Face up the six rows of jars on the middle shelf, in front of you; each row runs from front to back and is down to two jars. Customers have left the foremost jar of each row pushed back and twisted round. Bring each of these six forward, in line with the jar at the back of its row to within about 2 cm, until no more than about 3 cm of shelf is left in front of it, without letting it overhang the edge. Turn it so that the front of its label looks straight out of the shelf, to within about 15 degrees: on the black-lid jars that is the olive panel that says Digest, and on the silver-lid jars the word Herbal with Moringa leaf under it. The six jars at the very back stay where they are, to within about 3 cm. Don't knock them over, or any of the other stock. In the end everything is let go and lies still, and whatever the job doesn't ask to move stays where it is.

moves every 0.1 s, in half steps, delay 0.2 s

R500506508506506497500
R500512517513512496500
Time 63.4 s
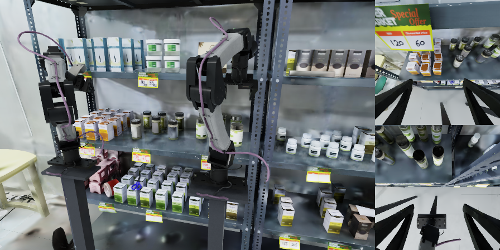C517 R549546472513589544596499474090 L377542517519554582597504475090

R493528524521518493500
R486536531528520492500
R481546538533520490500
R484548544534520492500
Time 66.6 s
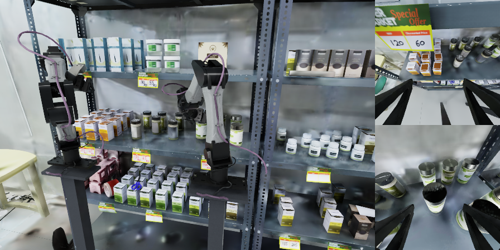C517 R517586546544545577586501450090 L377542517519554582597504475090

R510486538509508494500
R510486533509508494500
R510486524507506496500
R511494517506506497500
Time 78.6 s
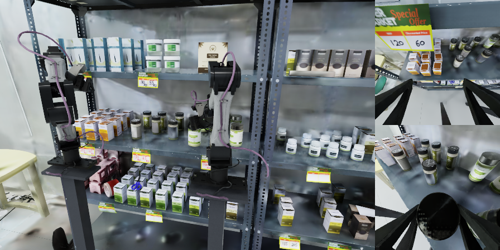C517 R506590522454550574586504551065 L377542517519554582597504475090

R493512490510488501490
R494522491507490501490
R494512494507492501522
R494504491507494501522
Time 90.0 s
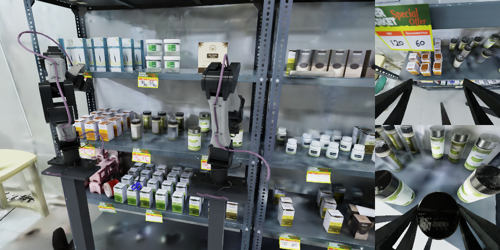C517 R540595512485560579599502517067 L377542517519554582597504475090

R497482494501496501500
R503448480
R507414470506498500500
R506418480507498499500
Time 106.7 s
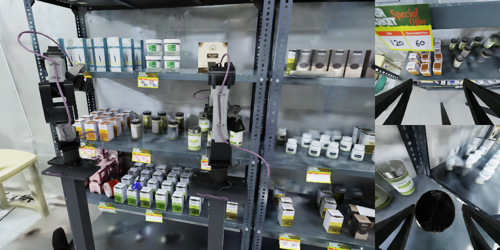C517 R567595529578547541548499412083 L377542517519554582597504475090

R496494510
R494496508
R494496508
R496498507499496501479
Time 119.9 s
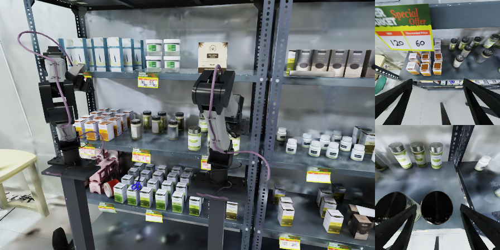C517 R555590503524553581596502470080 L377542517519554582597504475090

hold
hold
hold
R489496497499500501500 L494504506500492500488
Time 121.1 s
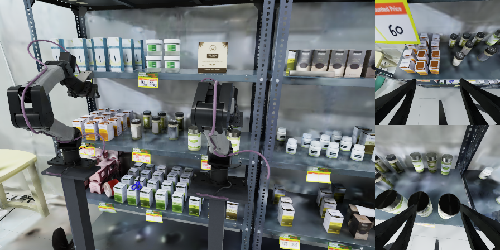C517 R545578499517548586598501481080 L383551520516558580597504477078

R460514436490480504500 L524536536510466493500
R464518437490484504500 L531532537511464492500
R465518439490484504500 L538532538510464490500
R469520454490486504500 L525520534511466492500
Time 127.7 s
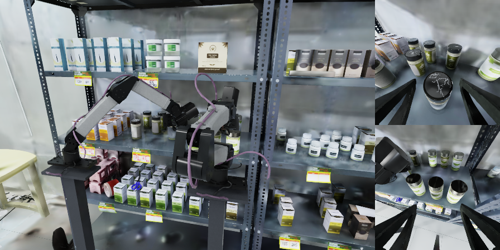C517 R534575482503547588600502495080 L477589553477528593597502523078

L501528510
L503526509496500499500
L501526507
L501526504
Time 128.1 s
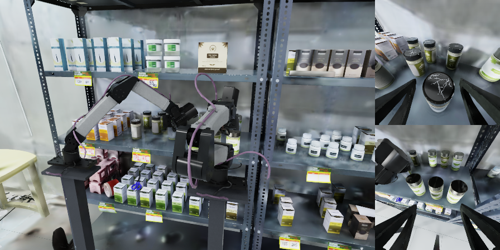C517 R534575482503547588600502495080 L477590554477528593597502523078

L503526503
L503526503
L503526503
L503526503
L504524501
L504518501
L504506501
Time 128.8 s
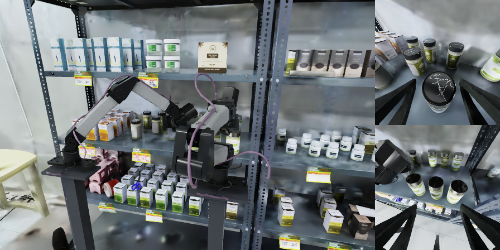C517 R534575482503547588600502495080 L477592554477529593597502523078

L504496501
L503492503
L501492501
L500496500
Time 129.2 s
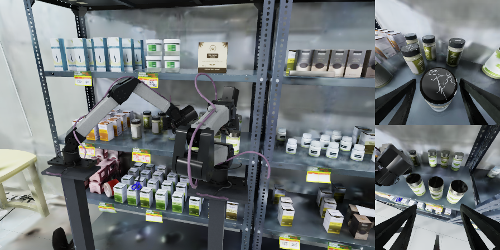C517 R534575482503547588600502495080 L477595554477530593597503523078

L500496500
L500496500
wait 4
L500496500501502501465
L500496500500502503465
L503478500500504503483
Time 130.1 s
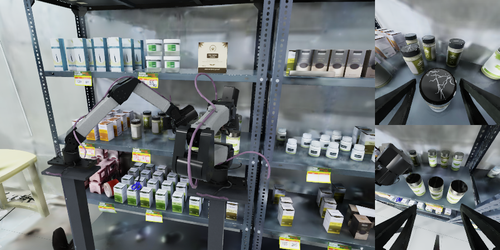C517 R534575482503547588600502495080 L477594554478530593597502523069

L501460499500504506488
L518450499503512500488
L534438500504518493488
L550434499507530487490
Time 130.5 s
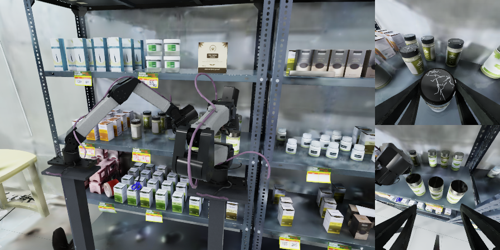C517 R534575482503547588600502495080 L478594555478530593598505521056

L562430498510538485490
L564436493510546485490
L564440493510548485490
L559440492510552485490
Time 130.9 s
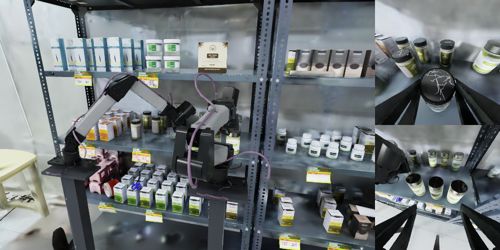C517 R534575482503547588600502495080 L482592555490531595599505509056

L558438491511554483490
L555434488511558483490
L550432491511558480490
L542430492511560480490
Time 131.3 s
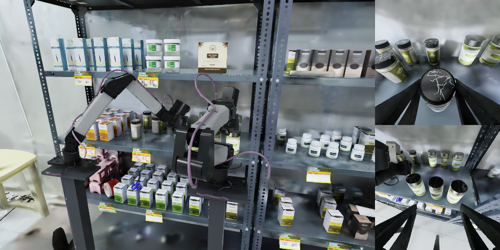C517 R534575482503547588600502495080 L488593553513532594599506485056

L540430492511562480490
L537430486511564480490
L537430481513564479490
L534428475514566480490
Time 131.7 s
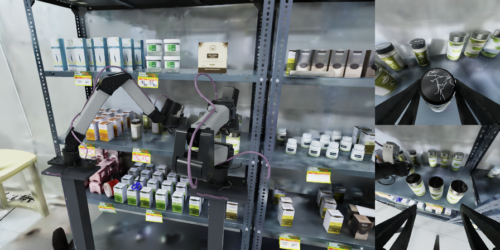C517 R534575482503547588600502495080 L490593552536534587591505460056

L533426473514566480490
L527426471514568480490
L523426466514568480490
L517428461514568480490
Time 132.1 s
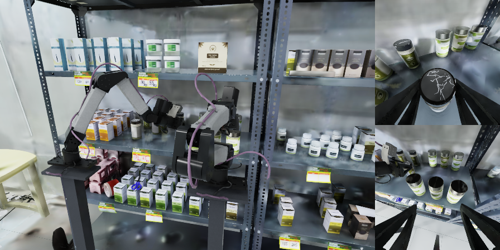C517 R534575482503547588600502495080 L491594551558536573577503436056

L514430458514568480490
L510430453514568480490
L507430451516570479490
L502432448514570480490
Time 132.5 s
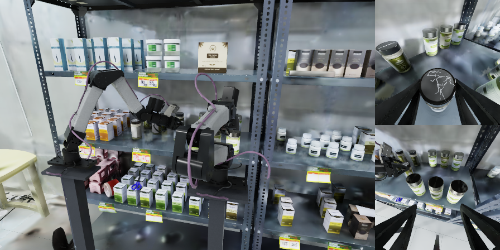C517 R534575482503547588600502495080 L489594548576537554558501418056

L498434443514570480490
L493438439513570482490
L488444433513570485490
L481452429511570486490
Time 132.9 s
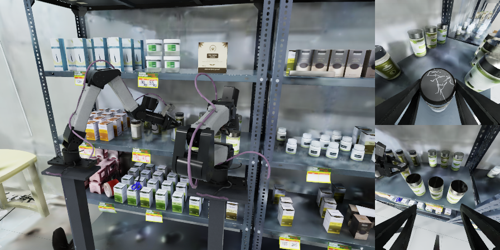C517 R534575482503547588600502495080 L487593545588535531534498406056

L477458428510570487490
L471460425507570487490
L470460423507568487490
L471454425509566486490
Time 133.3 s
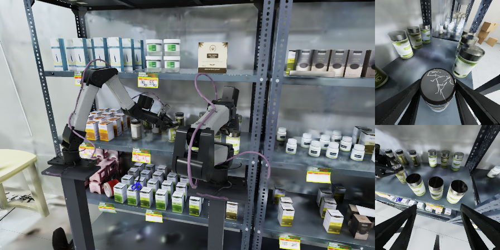C517 R534575482503547588600502495080 L482593538594535506508497400056

L472450429509562483490
L476450436509554483490
L481450443510546482490
L488454453510538482490
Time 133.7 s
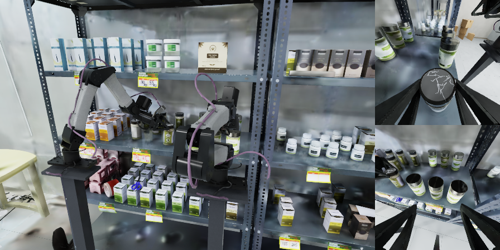C517 R534575482503547588600502495080 L477594531592535482483495402056

L495456463511530480490
L499466473509524480490
L500476480506518483490
L502486484504514484523
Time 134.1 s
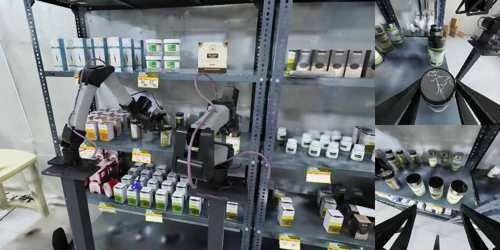C517 R534575482503547588600502495080 L475594526589535471470497405056

L502498484500512486523
L486468491499512487516
L469440497497510491500
L470440496497510491500
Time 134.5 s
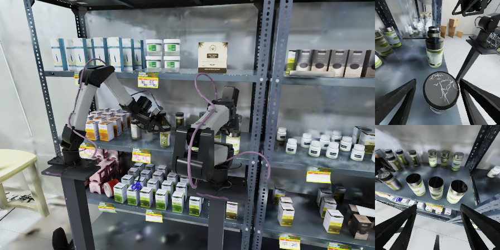C517 R534575482503547588600502495080 L474593525589533470468500405078

L483442491500510489500
L497456480500512489500
L500472477499512490500
L502474479499510490500
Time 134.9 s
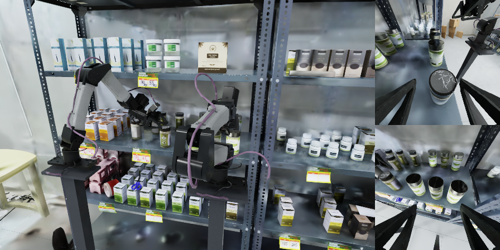C517 R534575482503547588600502495080 L470589528589533470468499405078

L503470483500510489500
L503472486500508489500
L503478492500506492500
L503486494501504496500
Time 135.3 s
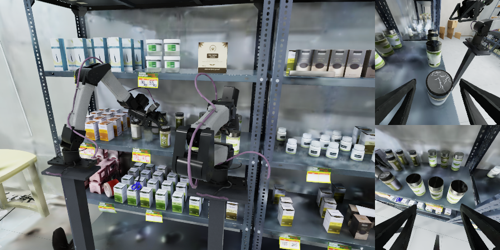C517 R534575482503547588600502495080 L470588526589532467466498406078

L501494499
hold
hold
hold
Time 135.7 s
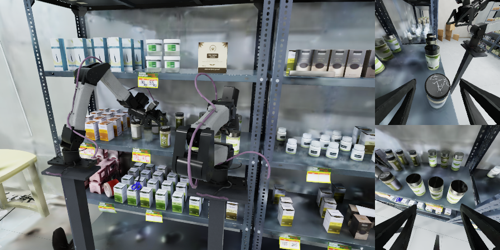C517 R534575482503547588600502495080 L470586525589529465464500407078

hold
L501494513501490501500
L503486525503480503500
L498480541504464504500
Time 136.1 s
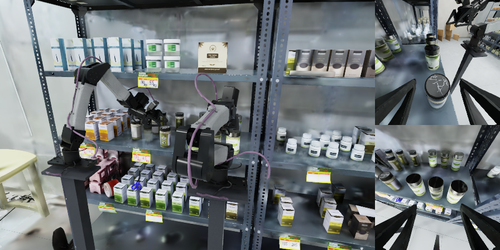C517 R534575482503547588600502495080 L470585525589529465464500407078

L492480552503452506500
L490486561500442506500
L490488569501438504500
L487492572500434503500
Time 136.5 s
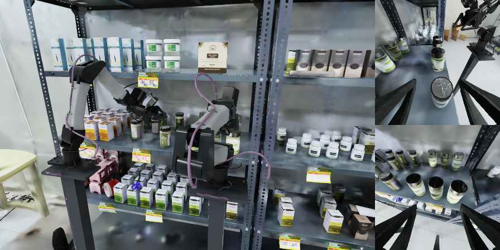C517 R534575482503547588600502495080 L470580528593530477476502403078

L487494572500434500500
L484496572500432497500
L482496573501432496500
L482496571503432494500
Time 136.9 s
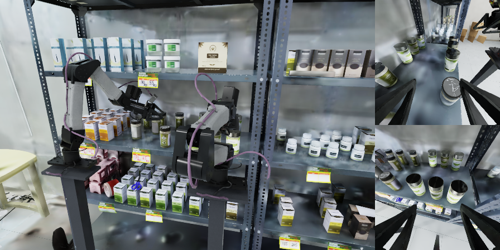C517 R534575482503547588600502495080 L468578536595531503502502400078

L481492569503434492500
L477492568504432490500
L473492566506432489500
L470494563506432489500
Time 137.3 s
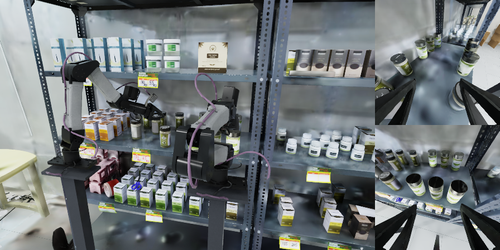C517 R534575482503547588600502495080 L467579543591531528529502404078

L466492562507432487500
L463494562507430487500
L460498559506430489500
L456506555504430490500
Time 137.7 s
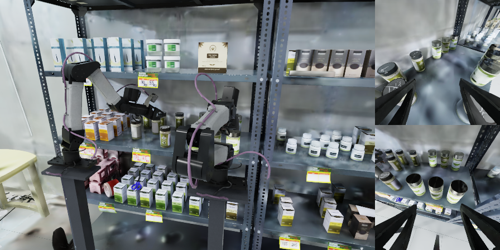C517 R534575482503547588600502495080 L465578550581528551553502415078

L453518552503430492500
L450526549500430494500
L450530546500430494500
L450526546499430496500
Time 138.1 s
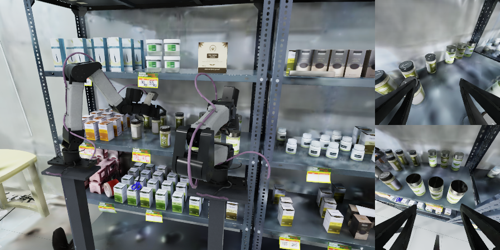C517 R534575482503547588600502495080 L462576555566523572573502432078

L452522545500430497500
L454516545500430497500
L452524542497430500500
L449532539493432504500
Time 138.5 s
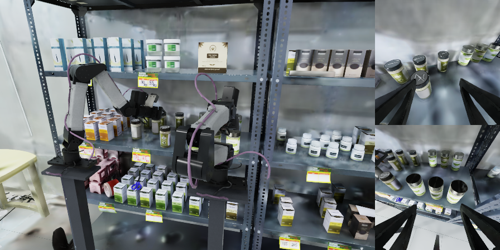C517 R534575482503547588600502495080 L459579559545524586588502453078

L446538539491432506500
L449536539490434504500
L452536539491436506500
L460534534493448504500
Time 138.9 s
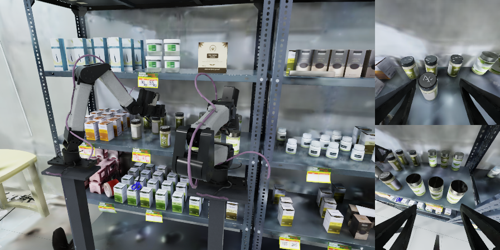C517 R534575482503547588600502495080 L456578565521525594598500478078

L467534527496460504500
L474534520496470504500
L477532514499476504500
L477536511497480506500
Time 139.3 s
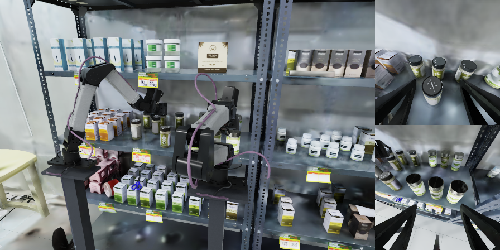C517 R534575482503547588600502495080 L455578570504528596600499496078

L474540508499482507500
L476544510499484507500
L476544510499486507500
L477538508500486506500
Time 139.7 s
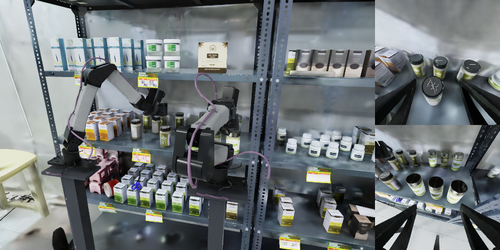C517 R534575482503547588600502495080 L454580571501529596600500500078

L479530507501488504500
L479526507501488504500
L480526505501488504500
L480524505501488504500
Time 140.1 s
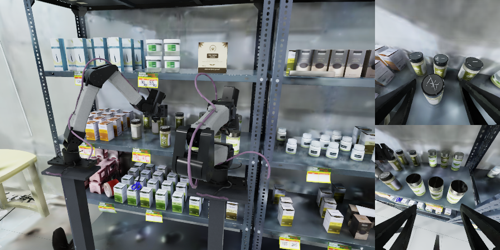C517 R534575482503547588600502495080 L454582571500530595600501500078

L480524505501488504500
L482522507503488503500
L486512506503490500500
L487502504501494499500
L493496501
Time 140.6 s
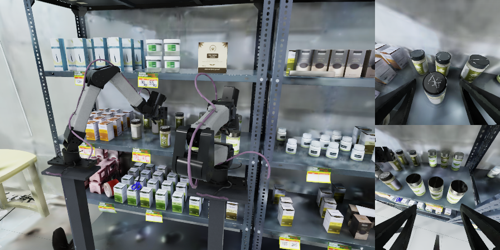C517 R534575482503547588600502495080 L453585571496531595600503503078

L497496500
hold
hold
hold
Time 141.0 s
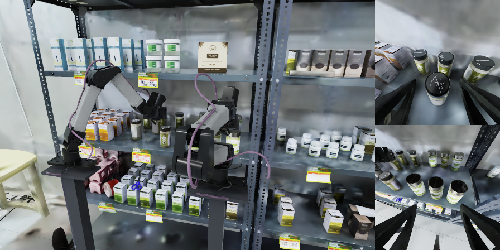C517 R534575482503547588600502495080 L452585572494530595600503505078

L503512511503502497500
L504530524504504496500
L498550530501502499500
L496568527497502506500
L500550514496504507486
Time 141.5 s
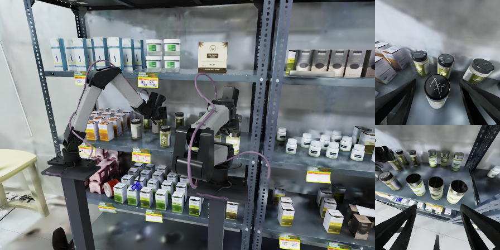C517 R534575482503547588600502495080 L451586574494528596600500506078

L508524506497506503486
L511506503499506501492
L511504503
L510506501
